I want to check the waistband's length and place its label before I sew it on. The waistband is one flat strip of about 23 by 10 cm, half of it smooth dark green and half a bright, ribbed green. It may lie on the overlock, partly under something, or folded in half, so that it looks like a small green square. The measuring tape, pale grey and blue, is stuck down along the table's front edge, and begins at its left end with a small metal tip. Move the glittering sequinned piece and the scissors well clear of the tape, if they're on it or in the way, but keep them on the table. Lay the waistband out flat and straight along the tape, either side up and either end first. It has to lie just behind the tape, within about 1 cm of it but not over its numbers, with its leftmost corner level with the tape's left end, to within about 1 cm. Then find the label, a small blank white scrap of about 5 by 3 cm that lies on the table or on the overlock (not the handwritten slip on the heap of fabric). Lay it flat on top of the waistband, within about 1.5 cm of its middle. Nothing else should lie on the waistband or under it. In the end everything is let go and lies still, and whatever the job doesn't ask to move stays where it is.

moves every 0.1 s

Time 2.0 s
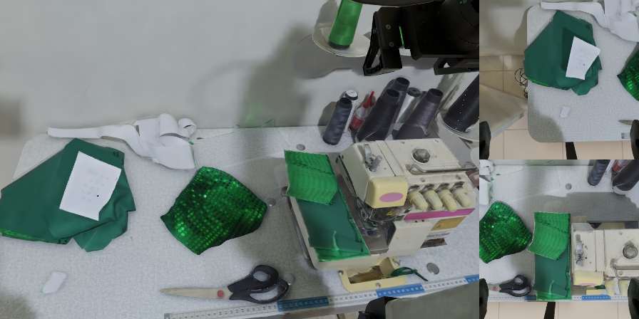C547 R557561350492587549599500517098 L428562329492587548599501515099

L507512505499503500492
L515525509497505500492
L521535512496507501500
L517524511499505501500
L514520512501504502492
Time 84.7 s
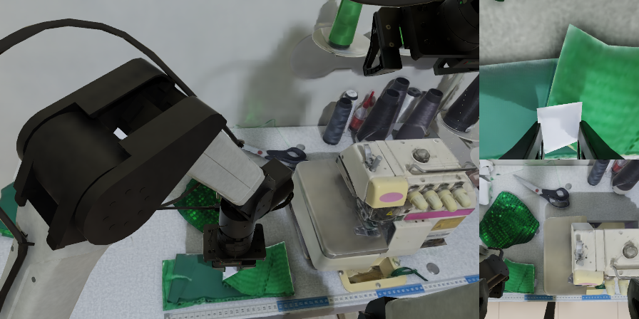C547 R557561350492587549599500517098 L511659326501600500600499508026

L499510495
L499506497
L499502499
hold
L499501499
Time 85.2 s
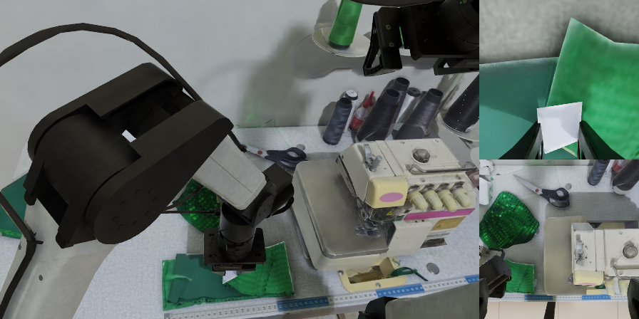C547 R557561350492587549599500517098 L511661325500600500600500508026

L499501499
L498501498
L499501499
L498501498
L499501499
L499501499
hold
L499500499500499500504
L499500499500499500514
L499500499500500500512
L500499501500500500508
hold
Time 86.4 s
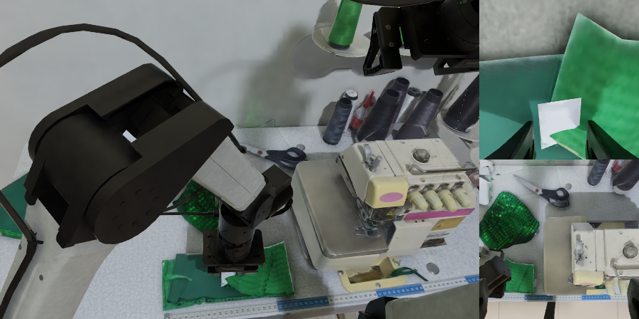C547 R557561350492587549599500517098 L511661325500600499600500509038

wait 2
L501486501
L501474501
L501462501
L504451504
L490448505504500497500
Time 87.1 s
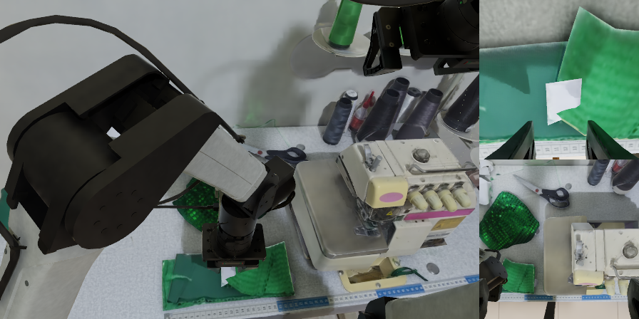C547 R557561350492587549599500517098 L510654325499600499600501509038

L472450502505500498500
L458458498505500500500
L451466498504500502500
L455472499504502502500
L457474498505503502500
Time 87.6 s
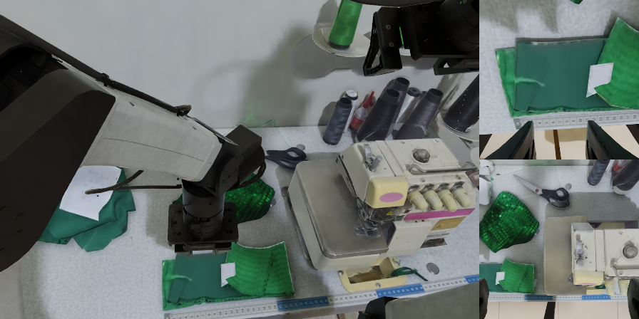C547 R557561350492587549599500517098 L497640324501600504599498511038

L458473498505503502500
L458472499506503502500
L458472500506503502500
L457474498505503502500
L460476497504503502500
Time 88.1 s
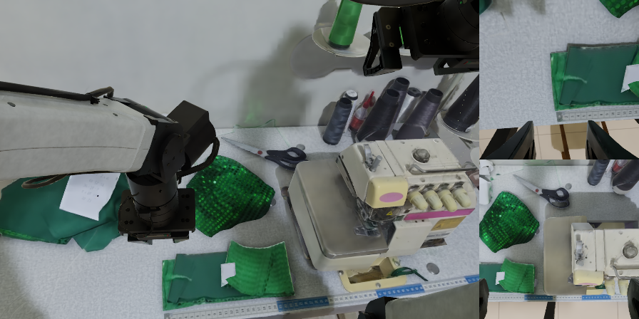C547 R557561350492587549599500517098 L481630324501599511599498511038

L470482497503503502500
L475485497503504502500
L478487497503504502500
L478487497503503501500
L481487498503502501500
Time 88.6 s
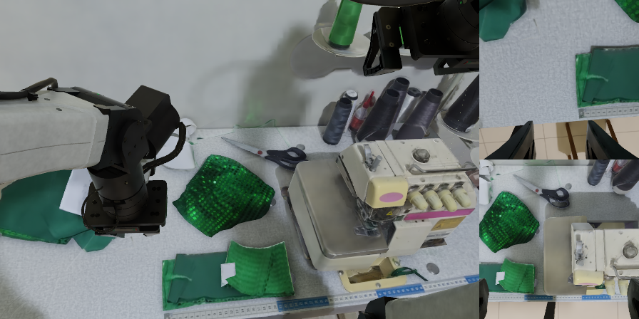C547 R557561350492587549599500517098 L472625323500599514599499510038

L484489498502502501500
L487491498
L488491498
L488491499503502501500
L489490500503501500500
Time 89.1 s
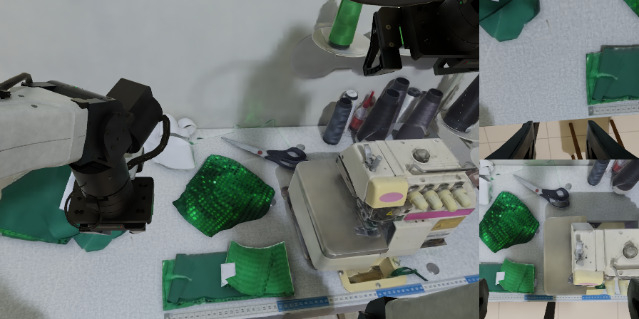C547 R557561350492587549599500517098 L468623322499599514600499509038

L489491500503501500500
L492493500
L495494499
L497495499
L497495500
